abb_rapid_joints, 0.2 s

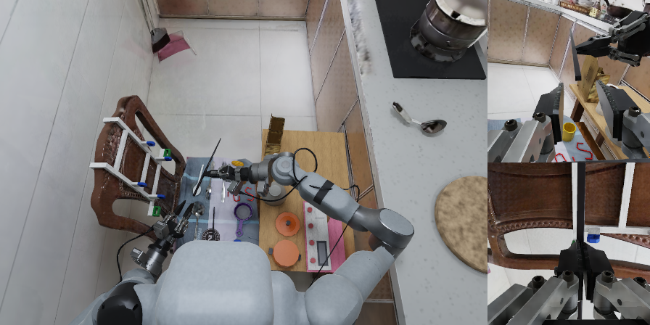R joints -5 47 -47 97 -30 32 -12, 440 118 376, 9 94 -34, 4 34 94, 5. L joints 122 -43 -28 -130 -43 -25 0, 324 171 372, 91 -40 -11, -35 -88 33, 28. Camera 28 -34 1420, 41 2 -91, 5 -100 1
T_ROB_R: MoveAbsJ [-5.4,46.7,-47.5,97.2,-29.8,31.9,-12.1], vmax, fine, tool0;
T_ROB_R: g_MoveTo 5.5;
T_ROB_L: MoveAbsJ [121.9,-43.4,-27.8,-130.2,-43.1,-24.7,0.1], vmax, fine, tool0;
T_ROB_L: g_MoveTo 28.4;

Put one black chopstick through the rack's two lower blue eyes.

T_ROB_R: MoveAbsJ [-5.4,46.4,-47.6,97.2,-29.6,31.9,-12.0], vmax, fine, tool0;
T_ROB_R: g_MoveTo 0.0;
T_ROB_L: g_MoveTo 28.0;
